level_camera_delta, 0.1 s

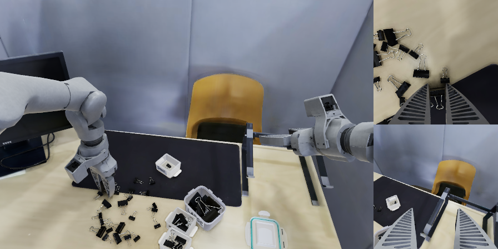R 274 510 553, -26 64 72, 94 0 33, 88. L -248 781 548, 0 100 0, -81 1 58, 31. Camera 800, 2 65 76, 100 -3 0

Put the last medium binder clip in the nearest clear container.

R500500500500500500502 L499492500500500500491
